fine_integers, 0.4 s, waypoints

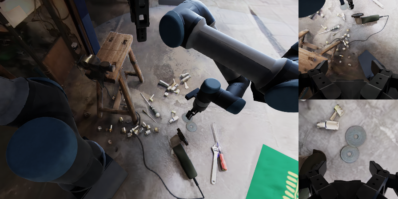R 120 -179 -279, 0 0 -100, 20 -98 0, 85. L 179 125 305, -2 0 -100, -99 16 2, 85. Camera -154 228 506, 51 -20 -83, -37 -93 0
12045,-17920,-27893,31235,3220,69,8492,17868,12481,30472,20347,-23795,-234,8493

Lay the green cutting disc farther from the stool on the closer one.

10661,-19013,-36408,31225,3231,-26,8492,17866,12490,30460,20348,-23797,-239,8493
